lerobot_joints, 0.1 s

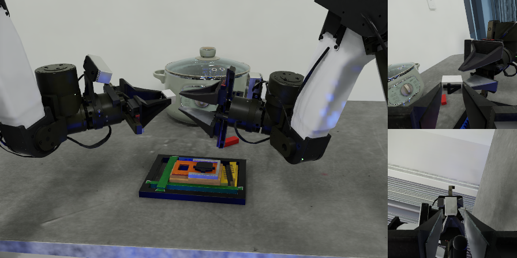R joints 30 119 46 85 -51 87, 328 38 157, 16 98 13, 20 10 -97, 28. L joints -19 97 21 80 37 13, 325 80 161, 57 -82 4, -80 -56 -23, 25. Camera -338 -46 368, 93 9 -37, 10 -99 0
{"right_j1.pos": 30.0, "right_j2.pos": 118.8, "right_j3.pos": 46.4, "right_j4.pos": 84.6, "right_j5.pos": -50.8, "right_j6.pos": 87.2, "right_grip.pos": 31, "left_j1.pos": -19.1, "left_j2.pos": 97.0, "left_j3.pos": 20.7, "left_j4.pos": 80.1, "left_j5.pos": 36.8, "left_j6.pos": 13.1, "left_grip.pos": 29}

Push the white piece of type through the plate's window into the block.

{"right_j1.pos": 26.1, "right_j2.pos": 117.3, "right_j3.pos": 42.1, "right_j4.pos": 88.3, "right_j5.pos": -54.9, "right_j6.pos": 88.1, "right_grip.pos": 32, "left_j1.pos": -17.1, "left_j2.pos": 95.1, "left_j3.pos": 18.1, "left_j4.pos": 80.2, "left_j5.pos": 38.7, "left_j6.pos": 13.4, "left_grip.pos": 18}
